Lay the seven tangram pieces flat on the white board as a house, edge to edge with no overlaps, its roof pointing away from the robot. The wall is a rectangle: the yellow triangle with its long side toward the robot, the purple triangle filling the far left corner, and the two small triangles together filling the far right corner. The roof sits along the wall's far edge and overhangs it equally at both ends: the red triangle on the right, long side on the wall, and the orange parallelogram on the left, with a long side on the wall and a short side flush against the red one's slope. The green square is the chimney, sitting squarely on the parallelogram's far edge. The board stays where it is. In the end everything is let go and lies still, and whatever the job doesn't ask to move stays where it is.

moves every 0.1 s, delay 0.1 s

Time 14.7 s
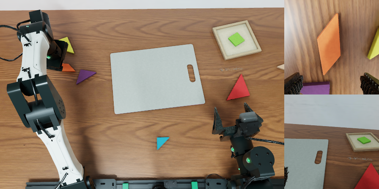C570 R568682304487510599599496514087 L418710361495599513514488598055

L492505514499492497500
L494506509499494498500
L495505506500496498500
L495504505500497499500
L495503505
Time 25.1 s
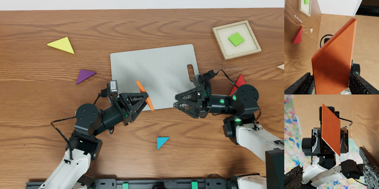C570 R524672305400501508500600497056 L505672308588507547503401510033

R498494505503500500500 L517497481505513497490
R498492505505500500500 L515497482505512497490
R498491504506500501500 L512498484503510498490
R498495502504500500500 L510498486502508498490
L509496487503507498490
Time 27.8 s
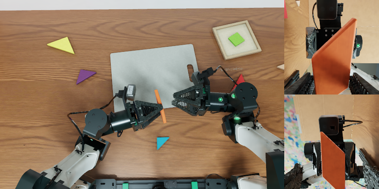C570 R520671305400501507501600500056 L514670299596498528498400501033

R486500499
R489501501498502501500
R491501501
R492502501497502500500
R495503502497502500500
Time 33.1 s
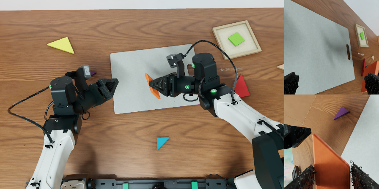C570 R506688328412542523547570554033 L471686328552553567572431499063

R490510520521490481490 L467513525500503528500
R490511520520489481490 L468514524498504528500
R490511520520488481490 L468514524497506527500
R490511519519486482490 L469514524496507526500
R490511518518486482490 L468514523496508526500
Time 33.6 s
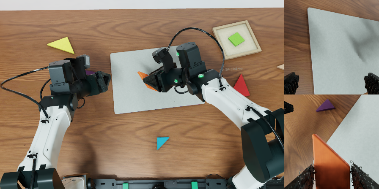C570 R502693335422559521553545572033 L461692336537572559590457496063

R490511518516485482490 L469515522495510525500
R490512517515484482490 L469516521494511524500
R491512517515483483490 L469517520493512523500
R491512517515482484490 L469517519492512523500
R492512516513481484490 L469517519492513522500
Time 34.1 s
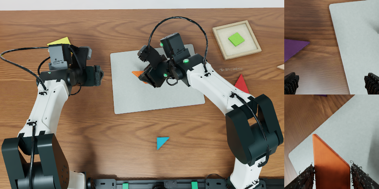C570 R497699340434573517546521586033 L453698342523586545597483484063

R491512515512481484490 L469517519491514521500
R491513515512480484490 L469518518490515519500
R491513515511480485490 L469519517490516518500
R492514515510479485490 L470519517489516517500
R492514515509479485490 L471519516489517517500
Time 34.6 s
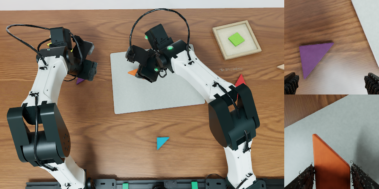C570 R494705346448585511527504596033 L444704349510595528593500465063

R492513513508480487490 L472519515489516515500
R493512512507481489490 L474518513489515513500
R496508507505486492490 L479514509493510509500
R498509506504489494490 L482514506494507507500
R499510503502491495490 L485514502493505505500
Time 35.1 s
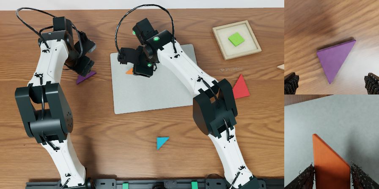C570 R491709350459591508507495600033 L439709353501599516584508447063

R498510502500492496490 L486515503494504504500
R499512499499494497490 L489516500494502503500
R499512498498496498490 L491515497495500502500
R500511497498498499490 L492514497495498501500
R500509497 L492514497496498500500
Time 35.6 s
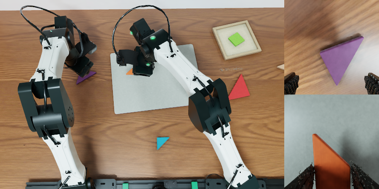C570 R491712351463593506501494600033 L437712354499599511581508442063

R500509496497499499490 L493515496495498500500
R501512496496499499490 L493515496495498500500
R501512496496499499490 L493513497496498500500
R500509496497499500490 L493511498497497500500
R500504497 L493508497497497500500
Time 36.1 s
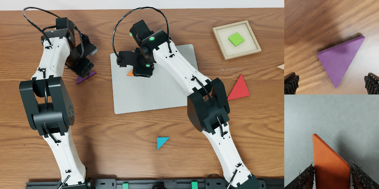C570 R491714351464593505501495600033 L437715353499600509581506442063

R500502497 L493508497497497500500
R500502497 L493508497497497500500
R500502497 L493508498497497500500
R500502497 L494507499498498500500
R500502497 L496504499
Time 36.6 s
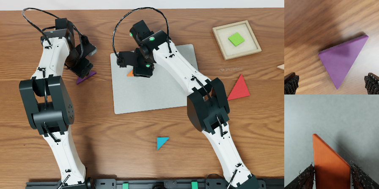C570 R491714351464593505500495600033 L436716353499600508582505443063

R500502497
R500502497
R501502498
R501503498
R501503499
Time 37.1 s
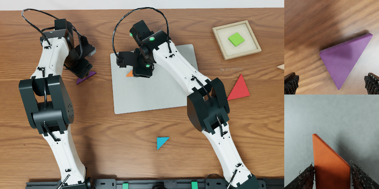C570 R491714350463593504500496600033 L435717353499600507582505443063

R501502499
R501502499
R501502499
R501502500
R501502500
R501502500
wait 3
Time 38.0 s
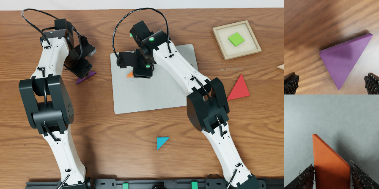C570 R491715350463593503500497600033 L435717353499600507582505443063

R500505500499500499490 L502506499498499500500
R501510499498501498490 L504511498497499500500
R501512500 L505515497496499500500
R500508502 L505513498496500500500
R501504502499502499490 L506511498497500500500
R501506501 L506510499498500499500
R500507502 L507509500498500499500
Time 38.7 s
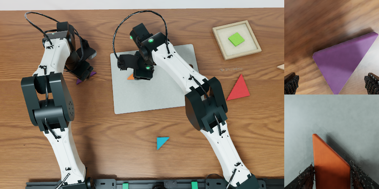C570 R492719349465594500500500600033 L435721352499600502583502444063

R500505502 L507509499
R500504502500502499490 L507509499498501499500
R501506502 L508508499
R501505502 L508506500
R500503502 L508505499
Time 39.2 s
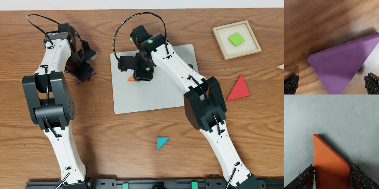C570 R492721348466594499500501600033 L435723351499600500583501445063

R500502502 L507505499
R500502502 L507505499
R500501502 L507505499
R500501503 L507505499
R500501502 L506505499
L505504499
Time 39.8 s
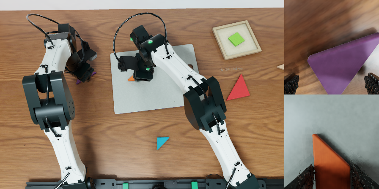C570 R492722349466594500501501600033 L436724351499600500583500445063

L505503499
L503502499
L502502498
L501502498
L501501498
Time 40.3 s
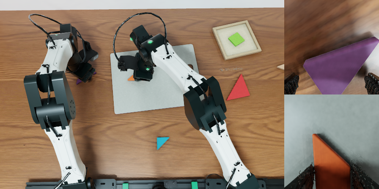C570 R492722349466594500501501600033 L437724351500600500583500444063

hold
hold
hold
R501500500499500500516 L500499501499500500465
R501500500499500500516 L500499501499500501465
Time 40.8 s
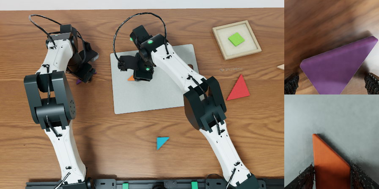C570 R492722349466594500502500600037 L437725351500600499583500444044

R499495501500500501511 L499499502500500501483
R498488501501500502500 L499498503501500501486
R497475503504500503500 L499498502500500501486
R495463505506500505500 L499498501500500500486
R494450506508500506500 L499495504
R493436507510500508500 L499493504502500501490
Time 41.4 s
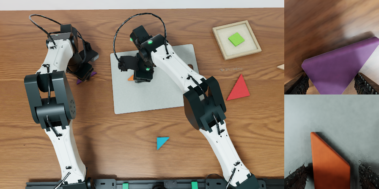C570 R492722349467594501502500600047 L437725351500600499583499444043

R504437511510502508500 L499485506505500501490
R515445514508505508500 L499477507507500501490
R528458516506508507523 L498469508508500502490
R539467520504511506523 L498461510511500502490
R538469519503510506510 L497456511512500502490
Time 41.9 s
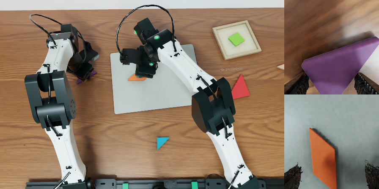C570 R496712352463593509506493600064 L437724351500600499583500444043

R535466518504510506500 L504458508511499502490
R533463518505510507500 L510466504508498501490
R536462518505511508500 L515473500506498500490
R539463520505512508500 L523475495505497500490
R540465519505512508500 L529474490505496499490
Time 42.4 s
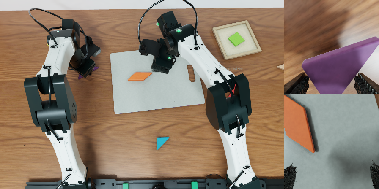C570 R513710359464592514521493597070 L441718353499600505583504445043

R539467518505511507500 L533473489505495499490
R538467517505511507500 L536474489505494498490
R538468518506511507500 L538476489505493498490
R539468518506511507500 L539478487505493498490
R526468512506507507500 L526480491505494498490
